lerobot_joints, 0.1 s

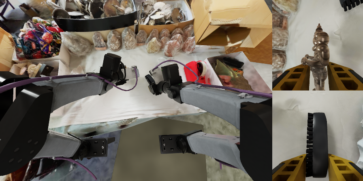R joints 15 87 31 -2 -7 -9, 304 -127 21, 48 26 -84, 45 -89 -2, 30. L joints -26 99 45 9 5 58, 375 32 54, 60 -38 -70, -80 -20 -57, 25. Camera 55 -2 568, 38 -3 -93, -4 -100 2
{"right_j1.pos": 14.9, "right_j2.pos": 86.8, "right_j3.pos": 31.4, "right_j4.pos": -2.2, "right_j5.pos": -7.5, "right_j6.pos": -9.2, "right_grip.pos": 32, "left_j1.pos": -25.9, "left_j2.pos": 99.4, "left_j3.pos": 45.1, "left_j4.pos": 9.4, "left_j5.pos": 5.0, "left_j6.pos": 57.8, "left_grip.pos": 27}

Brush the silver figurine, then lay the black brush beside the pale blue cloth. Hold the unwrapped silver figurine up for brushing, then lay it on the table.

{"right_j1.pos": 15.5, "right_j2.pos": 88.4, "right_j3.pos": 30.7, "right_j4.pos": 1.3, "right_j5.pos": -6.1, "right_j6.pos": -8.7, "right_grip.pos": 25, "left_j1.pos": -26.1, "left_j2.pos": 99.6, "left_j3.pos": 43.1, "left_j4.pos": 11.5, "left_j5.pos": 3.4, "left_j6.pos": 58.5, "left_grip.pos": 15}
